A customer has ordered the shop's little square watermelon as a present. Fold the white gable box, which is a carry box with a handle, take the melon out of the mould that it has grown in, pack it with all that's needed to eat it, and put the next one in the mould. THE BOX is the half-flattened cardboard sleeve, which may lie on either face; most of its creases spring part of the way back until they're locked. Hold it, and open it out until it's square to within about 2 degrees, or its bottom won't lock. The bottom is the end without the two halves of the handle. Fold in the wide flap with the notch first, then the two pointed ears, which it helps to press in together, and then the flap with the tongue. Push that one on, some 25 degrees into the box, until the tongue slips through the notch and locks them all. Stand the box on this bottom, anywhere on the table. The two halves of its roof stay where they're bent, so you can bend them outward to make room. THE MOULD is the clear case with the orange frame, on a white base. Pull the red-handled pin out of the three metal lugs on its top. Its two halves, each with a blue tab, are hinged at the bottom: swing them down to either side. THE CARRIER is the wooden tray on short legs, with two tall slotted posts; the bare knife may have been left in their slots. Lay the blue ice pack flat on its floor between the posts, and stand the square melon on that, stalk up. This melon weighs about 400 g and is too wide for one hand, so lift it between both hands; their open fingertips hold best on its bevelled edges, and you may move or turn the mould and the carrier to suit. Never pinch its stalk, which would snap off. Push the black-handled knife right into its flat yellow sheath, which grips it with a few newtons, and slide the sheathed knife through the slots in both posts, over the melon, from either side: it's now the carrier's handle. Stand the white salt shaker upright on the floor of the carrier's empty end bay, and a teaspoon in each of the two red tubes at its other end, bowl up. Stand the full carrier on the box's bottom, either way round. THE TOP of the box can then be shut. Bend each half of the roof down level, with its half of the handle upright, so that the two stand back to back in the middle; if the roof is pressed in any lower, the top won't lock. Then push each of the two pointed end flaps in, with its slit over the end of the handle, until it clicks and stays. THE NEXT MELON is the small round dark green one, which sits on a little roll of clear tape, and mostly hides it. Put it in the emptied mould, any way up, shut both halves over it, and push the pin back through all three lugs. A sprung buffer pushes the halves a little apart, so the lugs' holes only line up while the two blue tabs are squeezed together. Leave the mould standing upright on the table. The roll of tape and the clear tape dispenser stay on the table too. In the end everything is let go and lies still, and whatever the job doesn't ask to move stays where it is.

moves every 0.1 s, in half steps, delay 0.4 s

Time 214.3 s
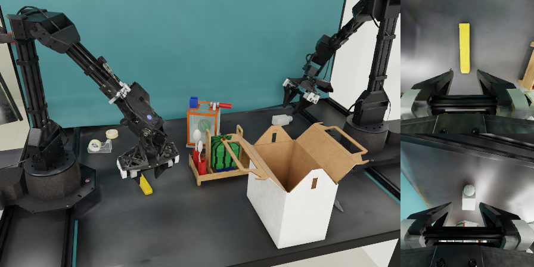C529 R587646550454587483539502408053 L462645443482593533588500548045

R502504492
R502504492
R502502494
R501502496
hold
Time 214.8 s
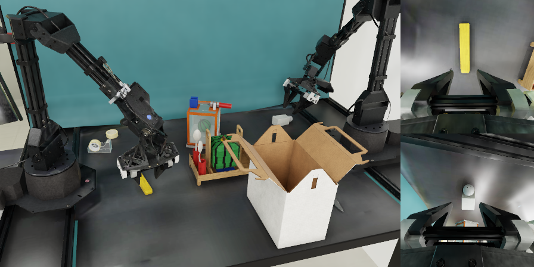C529 R588646549454587482539501408053 L462645443482593533588500548045

hold
hold
R489512495
R480522488
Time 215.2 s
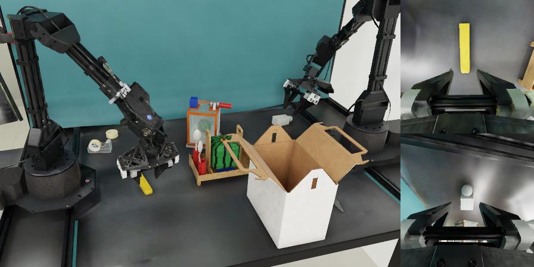C529 R588646549454587481539501408053 L462645443482593533588500548045

R482520491
R480520488
R484522489
R484520489500498500500
R486516490
R488514492
